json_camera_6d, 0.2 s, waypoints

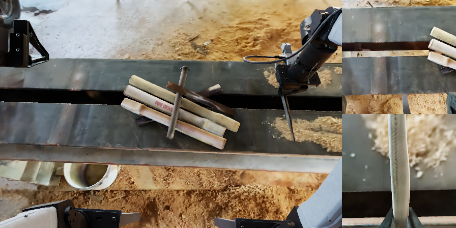R 350 -68 606, 3 47 88, 100 4 -5, 12. L -274 -105 339, 4 -4 100, 100 4 -4, 98. Camera 554, -3 -44 -90
{"right": {"position": [0.350, -0.068, 0.606], "rotation": [0.057, -0.884, 0.464, 0.998, 0.037, -0.053], "gripper": 0.012}, "left": {"position": [-0.274, -0.105, 0.339], "rotation": [0.037, -0.999, -0.038, 0.999, 0.039, -0.036], "gripper": 0.098}}

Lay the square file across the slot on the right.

{"right": {"position": [0.349, -0.063, 0.626], "rotation": [0.048, -0.890, 0.453, 0.998, 0.031, -0.045], "gripper": 0.000}, "left": {"position": [-0.274, -0.105, 0.339], "rotation": [0.037, -0.999, -0.039, 0.999, 0.039, -0.036], "gripper": 0.098}}
